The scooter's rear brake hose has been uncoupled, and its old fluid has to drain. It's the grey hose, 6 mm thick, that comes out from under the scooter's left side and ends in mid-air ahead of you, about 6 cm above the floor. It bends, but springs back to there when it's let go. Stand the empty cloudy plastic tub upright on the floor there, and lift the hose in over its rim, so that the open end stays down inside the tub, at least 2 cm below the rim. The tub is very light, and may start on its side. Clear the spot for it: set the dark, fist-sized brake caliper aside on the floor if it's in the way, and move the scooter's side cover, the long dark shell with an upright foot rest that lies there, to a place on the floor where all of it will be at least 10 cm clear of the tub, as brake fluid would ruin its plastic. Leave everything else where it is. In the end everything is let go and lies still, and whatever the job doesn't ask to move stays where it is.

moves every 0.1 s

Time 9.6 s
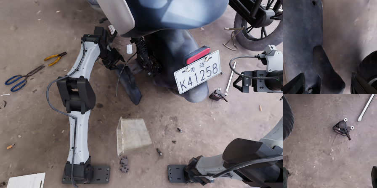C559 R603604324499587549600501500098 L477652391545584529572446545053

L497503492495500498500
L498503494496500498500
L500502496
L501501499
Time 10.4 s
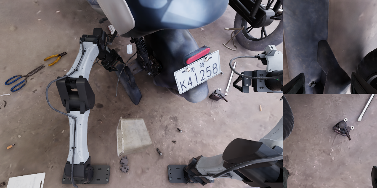C559 R603604324499587549600501500098 L477653389548584524570447548053

L500498501
L500498501
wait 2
L505503501
L510507501499500499500
L515510500498500499500
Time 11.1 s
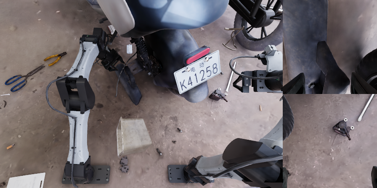C559 R603604324499587549600501500098 L477653389548584525569446548053

L516512499497500498500
L516511499497500498500
L515509497497501498500
L513507496
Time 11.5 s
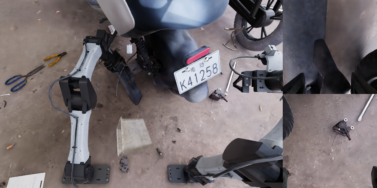C559 R603604324499587549600501500098 L480655389549584523568447550053

L512506495498500498500
L512506494
L512503492498501498500
L512498491
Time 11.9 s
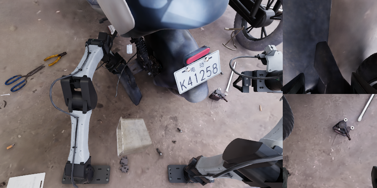C559 R603604324499587549600501500098 L481659388550584521567447552053

L511494490
L510493490
L510492490
L509492491
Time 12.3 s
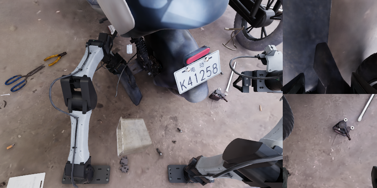C559 R603604324499587549600501500098 L482659388551584522566446552053

L509492491499502500460
L509492491499502500460
L506495490498502501475
L502496494499501501495
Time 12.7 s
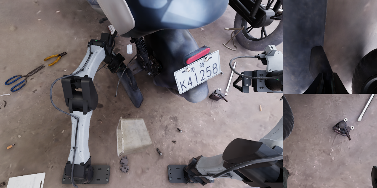C559 R603604324499587549600501500098 L484659386551584519567447552011

L499495497
L498495500
L498496501
L498497502
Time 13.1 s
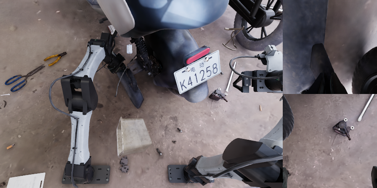C559 R603604324499587549600501500098 L484658385551584519567448552009

L499498502
L499498502
L499498502
L499498502
L499499502
L499499503
L499499502
L499499502
L499499502
L499499502
L500499502
L500499502
L500499502
L488488500
L476478497
L472476492502500502540
L469479486503499504540
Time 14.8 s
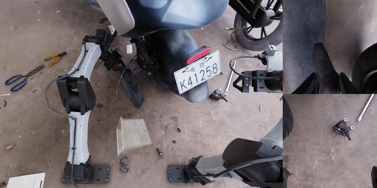C559 R603604324499587549600501500098 L479652385550584522568446550038

L476488481503499506530
L484497482504499507510
L487504487506499508505
L487508489507499509500
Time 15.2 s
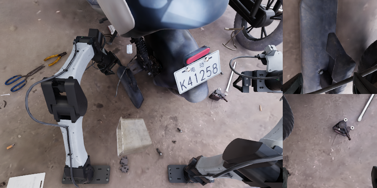C559 R603604324499587549600501500098 L474648378544586526571449549058

L487507490509498511500
L486504490511498512500
L486502490513498513500
L488502489513498513500
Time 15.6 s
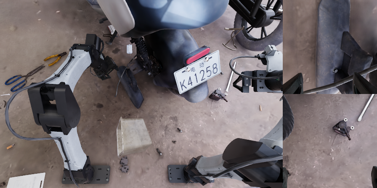C559 R603604324499587549600501500098 L469648371533588534575454546058

L492503488514498514500
L494503487514498515500
L499503484515498517500
L503501484517498519500
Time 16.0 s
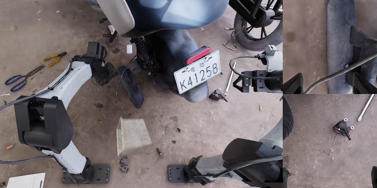C559 R603604324499587549600501500098 L469648363521587545582460541058

L512501483517497520500
L518500485517496520500
L523500488516495519500
L523500488515493518500
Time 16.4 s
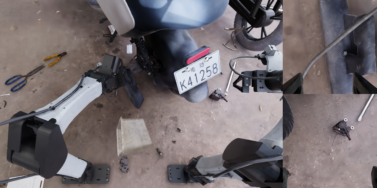C559 R603604324499587549600501500098 L478647355507582557590471532058

L523501489515492517500
L522502488515491517500
L521505493515490516500
L519508498515490514500
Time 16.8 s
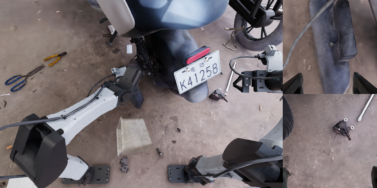C559 R603604324499587549600501500098 L490645349495573568594481528058

L510511503513490512500
L505519507510490510500
L502522509508490509500
L503522510507492507500
